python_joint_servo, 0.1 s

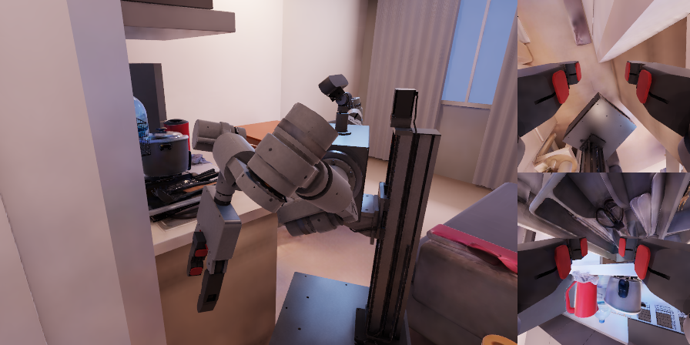R joints 25 2 -39 -94 -47 -27 -52, 642 -536 103, 75 40 -53, -47 88 0, 73. L joints 117 -37 35 116 -116 -85 83, 393 439 151, 28 2 -96, 63 -76 17, 106. Torso joints 395. Base. Head -13 40. Camera 8 1058 753, 30 -89 -34, -95 -32 0
right.servo_j([0.444, 0.031, -0.674, -1.648, -0.821, -0.473, -0.915])
right.gripper.move(0.073)
left.servo_j([2.034, -0.652, 0.604, 2.032, -2.022, -1.477, 1.449])
left.gripper.move(0.106)
torso.move(0.395)
base.move(0.000, 0.000, 0.000)
head.move(-0.221, 0.700)

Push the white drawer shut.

right.servo_j([0.464, 0.027, -0.670, -1.660, -0.880, -0.487, -0.852])
right.gripper.move(0.106)
head.move(-0.219, 0.698)
